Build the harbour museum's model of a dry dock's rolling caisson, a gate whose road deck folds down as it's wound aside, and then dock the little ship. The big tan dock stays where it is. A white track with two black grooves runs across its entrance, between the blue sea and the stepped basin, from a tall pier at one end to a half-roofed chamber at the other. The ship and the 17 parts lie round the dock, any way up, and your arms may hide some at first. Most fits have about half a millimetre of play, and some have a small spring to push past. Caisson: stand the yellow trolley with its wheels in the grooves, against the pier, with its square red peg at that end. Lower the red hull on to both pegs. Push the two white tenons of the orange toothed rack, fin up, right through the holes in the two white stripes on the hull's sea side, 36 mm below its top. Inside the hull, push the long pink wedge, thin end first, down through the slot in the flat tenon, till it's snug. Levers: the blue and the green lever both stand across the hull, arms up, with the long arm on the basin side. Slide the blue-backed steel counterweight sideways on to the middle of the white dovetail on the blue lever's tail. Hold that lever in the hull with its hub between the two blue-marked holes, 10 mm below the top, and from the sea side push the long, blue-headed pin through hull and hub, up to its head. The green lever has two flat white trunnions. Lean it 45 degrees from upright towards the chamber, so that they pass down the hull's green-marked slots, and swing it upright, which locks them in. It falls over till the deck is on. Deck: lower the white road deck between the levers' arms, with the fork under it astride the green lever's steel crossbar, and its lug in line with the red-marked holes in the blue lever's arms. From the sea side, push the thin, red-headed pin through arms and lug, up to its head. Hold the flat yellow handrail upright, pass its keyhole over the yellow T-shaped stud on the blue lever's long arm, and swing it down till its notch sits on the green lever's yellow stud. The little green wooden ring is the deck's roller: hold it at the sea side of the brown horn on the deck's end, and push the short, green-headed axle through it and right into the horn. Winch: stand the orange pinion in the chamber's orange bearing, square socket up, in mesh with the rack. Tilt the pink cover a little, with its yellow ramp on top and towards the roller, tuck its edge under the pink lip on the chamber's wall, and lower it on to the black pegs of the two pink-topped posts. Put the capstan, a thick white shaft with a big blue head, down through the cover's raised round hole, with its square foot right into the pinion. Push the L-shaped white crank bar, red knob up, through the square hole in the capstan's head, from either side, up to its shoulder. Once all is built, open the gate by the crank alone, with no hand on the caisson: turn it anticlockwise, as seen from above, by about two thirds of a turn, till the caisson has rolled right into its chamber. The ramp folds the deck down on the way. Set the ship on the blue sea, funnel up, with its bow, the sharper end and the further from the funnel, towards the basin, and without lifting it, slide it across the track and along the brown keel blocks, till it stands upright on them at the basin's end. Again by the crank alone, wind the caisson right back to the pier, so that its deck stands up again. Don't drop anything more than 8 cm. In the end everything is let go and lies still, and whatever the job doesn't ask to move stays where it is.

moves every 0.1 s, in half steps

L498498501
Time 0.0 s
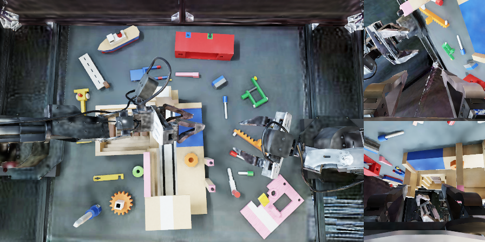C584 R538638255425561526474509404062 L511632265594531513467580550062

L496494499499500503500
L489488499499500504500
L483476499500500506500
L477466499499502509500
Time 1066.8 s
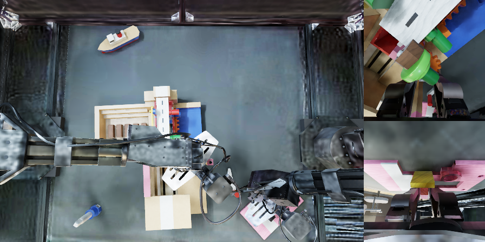C584 R572671198546571447575501566012 L508653238513598487569501572020

L497500499
hold
L497498499
L498498501
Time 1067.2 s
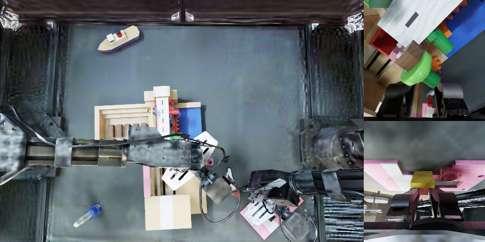C584 R572671198546571447575501566012 L508654238513598487569500572020

L498500501
L500498500
L500498500
L502500499
L499500498
L500502500
hold
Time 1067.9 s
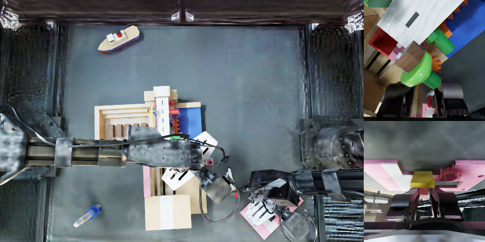C584 R572671198546571447575501566012 L508654238513598487569500572020

hold
hold
hold
hold
hold
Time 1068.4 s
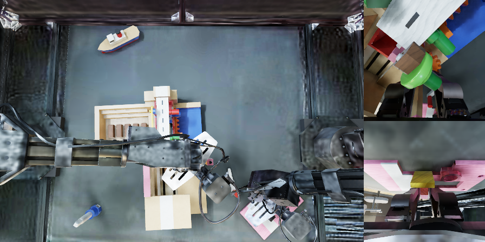C584 R572671198546571447575501566012 L508655238514598487569500572020

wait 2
L500502500
L500502500
L500504500
L500506500
L500508500
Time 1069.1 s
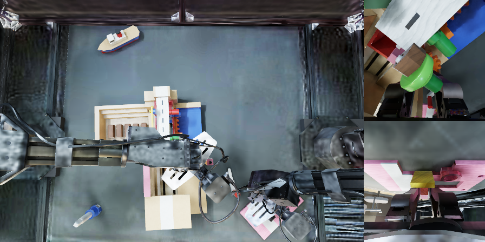C584 R572671198546571447575501566012 L508655238514598487569500573020

L500510500
L500508500
L500508500
L500508500
L500508500
L500506500
L500508500
L500508500
L500508500
L500508500
L500508500
L500508500
L500506500
L500506500
L500506500
L500506500
L500506500
L500506500
L500506500
L500506500
L500504500500500500514
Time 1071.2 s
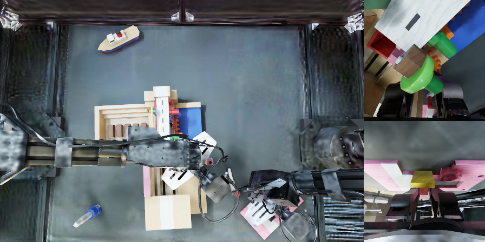C584 R572671198546571447575501566012 L508655238514598487569499573020

L500500500500500500507
hold
hold
hold
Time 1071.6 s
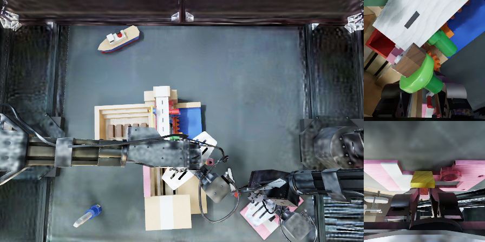C584 R572671198546571447575501566012 L508655238515598487569499573026

hold
hold
hold
hold
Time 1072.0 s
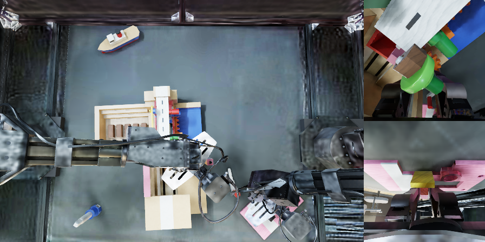C584 R572671198546571447575501566012 L508656238514598487569499573026

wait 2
L502488499
L502476499
L504464499
L508458497
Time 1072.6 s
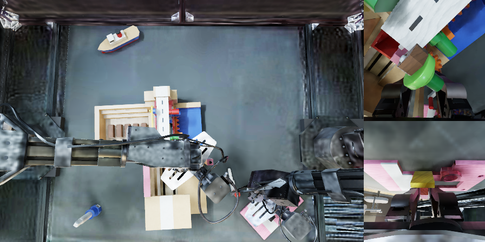C584 R572671198546571447575501566012 L507654238512598487569501572026

L509450495
L507446496
L507440496
L506438494
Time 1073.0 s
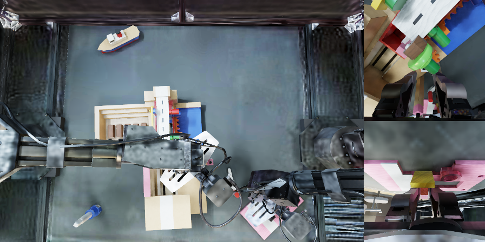C584 R572671198546571447575501566012 L507648238512598487569501572026

L508434493
L508434491
L504434488
L502436482
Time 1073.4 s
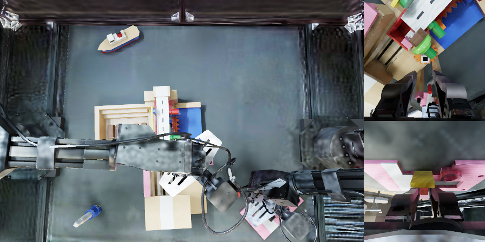C584 R572671198546571447575501566012 L507639238512598487569501573026

R498486501 L489442468501510496500
R500472500 L478448455503520497500
R500462500 L463456439503530497500
R497458499 L454460433506534498500
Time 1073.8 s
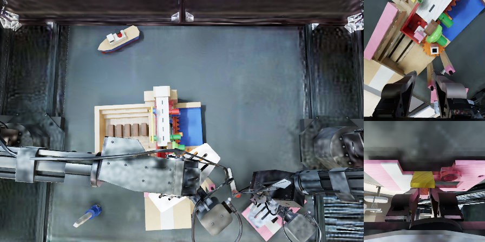C584 R573667198547571447575500566012 L503632230511599488577499564026

R497466499 L458470444504528499500
R495466497 L455476448504528499500
R495464497 L447476448504532501500
R492468496 L453476455504528501500
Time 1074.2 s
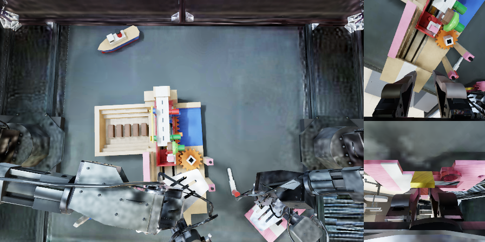C584 R573662199547571447575500566012 L495628221509599489587498549026

R491470499 L448478452504530501500
R491470499 L442478452504532501500
R491474497 L448480458504528501500
R491480497 L444482458504530501500
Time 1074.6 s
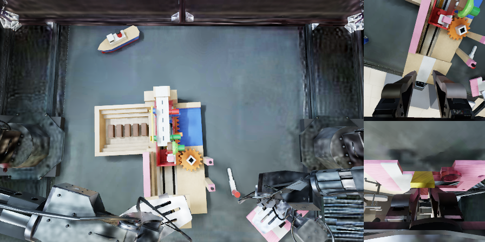C584 R573658199547571447575500566012 L486625214507599490594497533026

R491482497 L437484458504534501500
R491484497 L448488465504528501500
R491488497 L442492465504530501500
R491492497 L434498465505534503500
